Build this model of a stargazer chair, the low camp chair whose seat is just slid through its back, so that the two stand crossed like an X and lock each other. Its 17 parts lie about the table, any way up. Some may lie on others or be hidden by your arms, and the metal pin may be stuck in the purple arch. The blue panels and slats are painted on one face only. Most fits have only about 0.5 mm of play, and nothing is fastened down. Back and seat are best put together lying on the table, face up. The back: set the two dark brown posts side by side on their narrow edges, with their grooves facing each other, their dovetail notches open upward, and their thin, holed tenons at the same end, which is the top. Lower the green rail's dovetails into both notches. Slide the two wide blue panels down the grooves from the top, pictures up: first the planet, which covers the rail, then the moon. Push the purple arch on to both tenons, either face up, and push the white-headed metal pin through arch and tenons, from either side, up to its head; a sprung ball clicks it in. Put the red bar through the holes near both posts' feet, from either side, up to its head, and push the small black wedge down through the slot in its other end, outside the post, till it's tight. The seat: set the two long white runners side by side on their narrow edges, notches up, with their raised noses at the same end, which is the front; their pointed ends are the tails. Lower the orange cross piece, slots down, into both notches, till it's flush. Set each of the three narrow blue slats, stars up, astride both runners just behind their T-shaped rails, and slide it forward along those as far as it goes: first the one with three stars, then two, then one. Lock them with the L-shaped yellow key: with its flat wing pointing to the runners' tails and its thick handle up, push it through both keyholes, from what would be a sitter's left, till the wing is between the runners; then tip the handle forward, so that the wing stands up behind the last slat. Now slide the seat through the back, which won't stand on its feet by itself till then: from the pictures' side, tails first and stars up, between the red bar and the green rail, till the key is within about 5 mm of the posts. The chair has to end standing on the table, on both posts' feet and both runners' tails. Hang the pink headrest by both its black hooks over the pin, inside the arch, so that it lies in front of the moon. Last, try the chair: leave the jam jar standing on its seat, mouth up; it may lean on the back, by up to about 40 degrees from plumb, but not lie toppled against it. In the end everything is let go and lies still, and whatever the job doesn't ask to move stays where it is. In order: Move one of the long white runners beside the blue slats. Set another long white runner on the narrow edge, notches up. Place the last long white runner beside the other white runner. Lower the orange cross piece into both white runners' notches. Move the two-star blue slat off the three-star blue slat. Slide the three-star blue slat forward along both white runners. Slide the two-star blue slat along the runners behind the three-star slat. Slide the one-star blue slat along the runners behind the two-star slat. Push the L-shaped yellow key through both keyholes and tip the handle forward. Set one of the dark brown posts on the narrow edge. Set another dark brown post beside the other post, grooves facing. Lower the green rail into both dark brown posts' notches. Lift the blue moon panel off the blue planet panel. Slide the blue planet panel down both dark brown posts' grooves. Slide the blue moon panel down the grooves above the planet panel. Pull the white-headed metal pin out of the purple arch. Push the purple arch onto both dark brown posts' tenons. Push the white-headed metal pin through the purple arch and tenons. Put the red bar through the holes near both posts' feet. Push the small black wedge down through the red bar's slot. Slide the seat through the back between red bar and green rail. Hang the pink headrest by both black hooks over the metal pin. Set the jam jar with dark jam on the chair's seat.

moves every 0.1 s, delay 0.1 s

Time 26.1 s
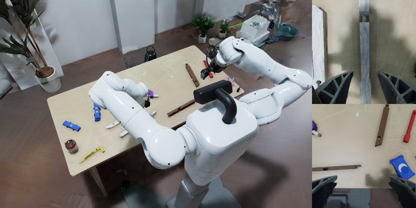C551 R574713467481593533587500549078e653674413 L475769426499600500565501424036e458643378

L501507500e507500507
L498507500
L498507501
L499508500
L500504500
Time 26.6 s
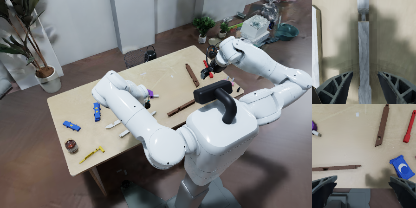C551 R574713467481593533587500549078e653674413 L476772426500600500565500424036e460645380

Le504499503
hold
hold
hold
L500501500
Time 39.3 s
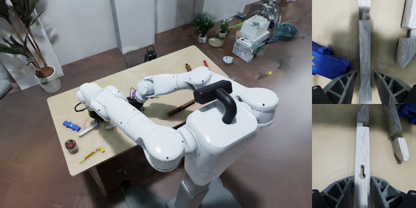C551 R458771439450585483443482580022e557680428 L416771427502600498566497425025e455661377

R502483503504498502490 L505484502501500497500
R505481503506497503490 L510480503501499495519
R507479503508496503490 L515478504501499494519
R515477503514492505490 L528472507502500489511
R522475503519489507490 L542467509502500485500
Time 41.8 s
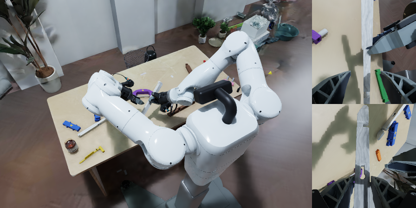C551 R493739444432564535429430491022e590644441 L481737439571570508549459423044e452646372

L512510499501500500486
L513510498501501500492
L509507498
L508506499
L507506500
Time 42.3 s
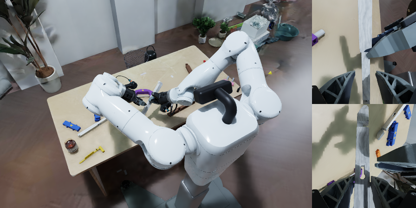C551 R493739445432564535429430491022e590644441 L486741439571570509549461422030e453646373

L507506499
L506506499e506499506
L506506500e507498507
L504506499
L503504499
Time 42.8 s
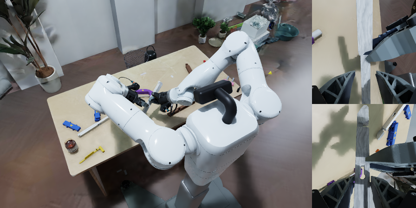C551 R493739445432564535429430491022e590644441 L489743439571570509549461422030e454647375

L502503499
L501502499
L501501499500500500470
L500500499500500500470
L500500499500500500484
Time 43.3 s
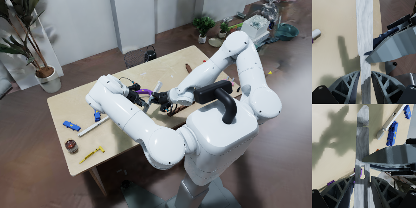C551 R493739445432564535429430491022e590644441 L489744439571570509549460422014e455647375

L500500500500500500487
L500500500500500500487
L500500500500500500487
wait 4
R500500500500500500514
R500500500500500500512
R500500500500500500509
hold
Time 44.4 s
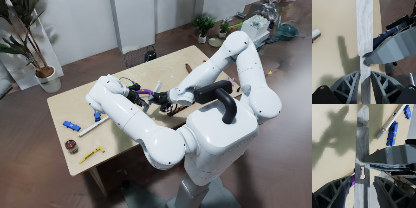C551 R493739444432564535429430491032e591643440 L489744439571570509549460422014e455647375

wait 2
R511490494
R522480489
R516485493
R505495498
hold
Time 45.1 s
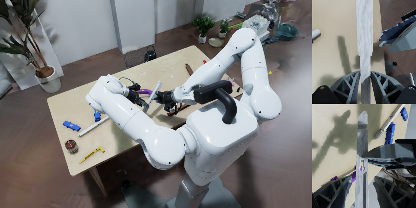C551 R498733442432564535429430491032e597639439 L489744439571570509549460422014e455647375

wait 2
R511497500498500499500 L499501500502503501490
R521493500497499498500 L498503500505506503490
R534492507494498497500 L496505500508509506490
R543493512492498495500 L495505500510512507490
R544498521492499494500 L496504500510512507490
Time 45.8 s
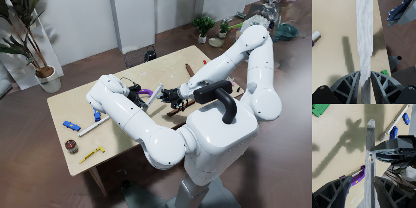C551 R511731443435571527426433495032e609635436 L488746439567574508540473413014e455646375

R540502523492498494500 L496504500510511507490
R546506530491499493500 L496504500510514507490
R551507534490499492500e540506485 L495505500511516508490
R550507534491499492500e534509488 L494505501510515508490
R545506531492500493500 L495504500508513507490e509491506
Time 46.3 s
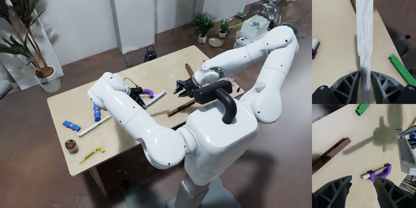C551 R535735455444583509417444502032e627632429 L485749439558581507519495402014e457643377

R534505525494500495500 L497503501507510506490e509492506
R526504520495500496500 L497503499505508505490
R516502512497500497500 L496504500507513506490
R508500507 L494506500509518508490
R503500502 L494507500511522510490
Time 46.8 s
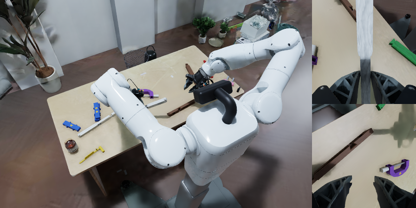C551 R546737462450587502414450506032e632633427 L483751439550586506494510401014e461640379

R502501501 L492508500512524511490
L493508500510526511490
L493508500509526512490
L493508501509527511490
L493507500508528511490
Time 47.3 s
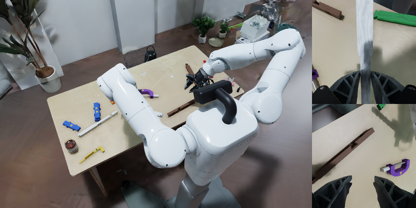C551 R547737463450587502414450506032e632633427 L478756439533594503446522419014e466638382

L493508500507527511490
L494508501506528510490e501502502
L495508501505528510490e501504502
L496509501504528509490
L496510501503528509490
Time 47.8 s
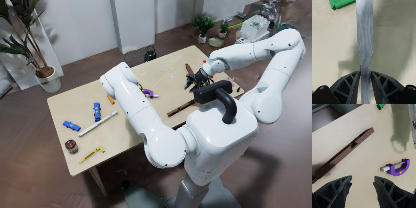C551 R547737463450587502414450506032e633634427 L473760439514599501409513461014e468638384

L497510501502527509490
L498508501501523508490
L500507500500519506490
L500511500500513504490
L501515500500507502490
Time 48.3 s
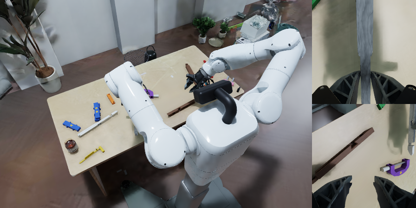C551 R547737463450587502414450506032e633634427 L471765439501600500400501499014e471640387

L501510501
L500503501
L499500502
L500499502
L499499502
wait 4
L500501500
L501502500499500500490
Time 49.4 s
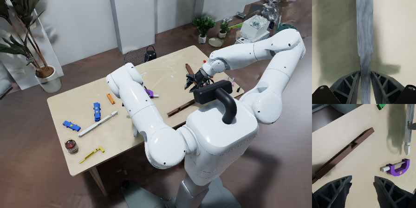C551 R547737463450587502414450506032e633634427 L471767439500600499400500501014e472642388

L501505499
L501508499
L501507499
L501507499
L501507500e507504505
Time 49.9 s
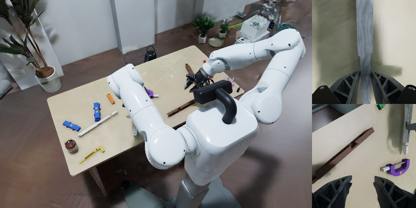C551 R547737463450587502414450506032e633634427 L472770439500600499400500501014e473644389

L500507499e508503505
L499506499
L500506499
L501505499
L501504499
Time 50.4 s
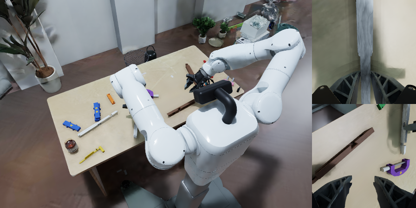C551 R547737463450587502414450506032e633634427 L471772439500600499400500501014e474645390

L500500500
L500500500
hold
hold
hold
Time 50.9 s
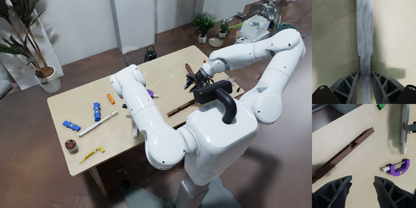C551 R547737463450587502414450506032e633634427 L471772440500600499400500501014e474646390

L500501499500500500514
L500501499500500500509
L500501499500500500506
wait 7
L497490499500502500500
L493480498501505499500
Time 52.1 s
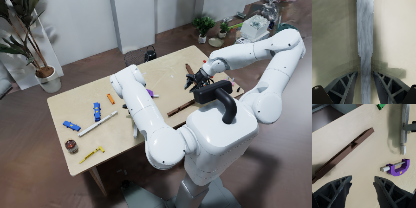C551 R547737463450587502414450506032e633634427 L471772439500600499400500502022e473644389

L480473497503509498532
L469472494504513497532
L453479489505518496519
L443487486506521495500
L436492484507521496500
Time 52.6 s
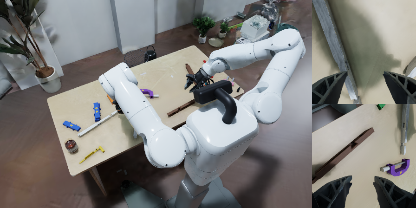C551 R547737463450587502414450506032e633634427 L454761434508600505406506533054e464639381

L435493485508522497500
L437494484507521497500
L438495483507520498500
L447501487507517499500
L456508489506514499500
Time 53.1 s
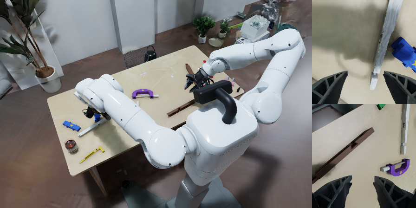C551 R547737463450587502414450506032e633634427 L424759427517597514427503568054e453645373

L471510492504510499500
L480509495502506500500
L491505499501503500500
L496502500
hold
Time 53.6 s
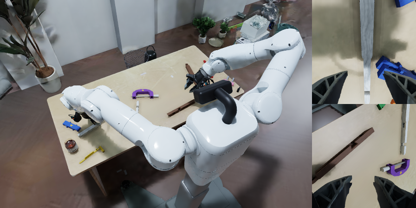C551 R547737463450587502414450506032e633634427 L415762425520597516435501576054e450655371

hold
hold
hold
L501508503501500500474
L501515504501500500475
L502517503500500500486
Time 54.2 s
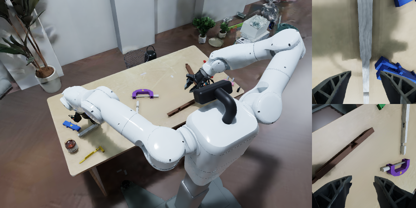C551 R547737463450587502414450506032e633634427 L415765425520597517435500576030e450657371

L502511503
L502509503
L502508503
L502508502
L502507502
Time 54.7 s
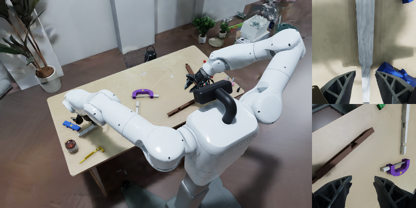C551 R547737463450587502414450506032e633634427 L415770426520597516435500576029e451662372

L502507502
L501507503
L501506503
L501504500
L501502500
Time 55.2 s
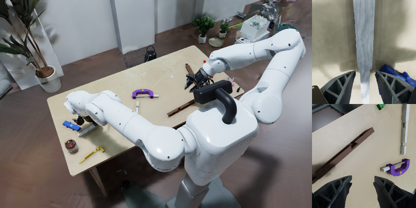C551 R547737463450587502414450506032e633634427 L416773426519597517435499576029e451664373

L501501501500500499471
L501501501500500499471
L500501500500500499486
L500501500499500499487
L500501500499500499487
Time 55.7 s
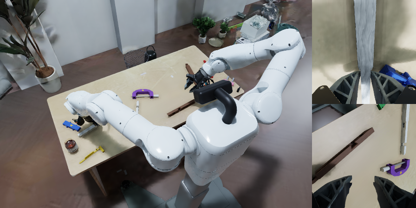C551 R547737463450587502414450506032e632634427 L416773427519597517434499575014e452663374

L500501500499500499487
hold
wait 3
R494501501 L502496500500498500490
R488502501499501500500 L503491500500497500490
R478504502499502500500 L505482502500496500490
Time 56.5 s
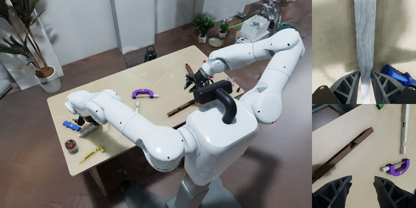C551 R545737463450586502414450507032e629634429 L417772426519597517433500574014e452660374

R472506503500503500500 L505475504500494501490
R459509503500504500500 L517479507499487501490
R448512503499504500500 L529485510499481501490
R439514503499504500500 L540490511499478500490
R435516504499506500500 L543492512500476500490
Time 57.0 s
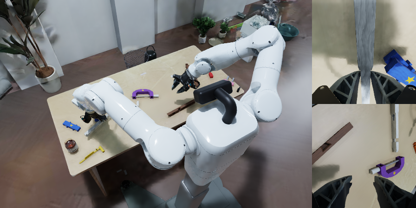C551 R522742466450586505415450515032e610637436 L427764429511597519415499552014e455645374

R433516504499506500500e447527514 L545494512500475500490
R434516504499506500500e448531509 L545494511500475500490
R434515503498506501500 L543497511501477499490
R436514503499505501500 L542500510502479499490
R446512504500505501500 L529505506501485499490
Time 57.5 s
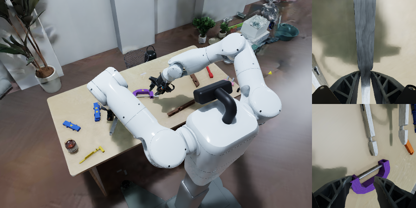C551 R489749469451586509417450526032e584648440 L447764435500597524400498508014e459636375

R455510503499504501500 L519508504500492499490
R467508503499503500500 L507509502500496500490
R474506502500503500500 L504508501
R486503500 L500504501
R495501499e499506500 L499501502
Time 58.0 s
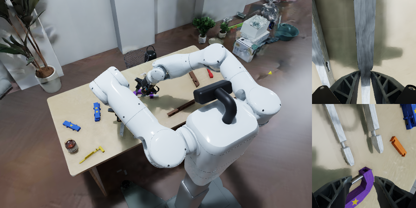C551 R474753470451586512419450531032e569657437 L453767435499597523400499501014e460637377

Re503504501 L499499502
L499499502
L499499502
L499499502
L499499502
L499499501
hold
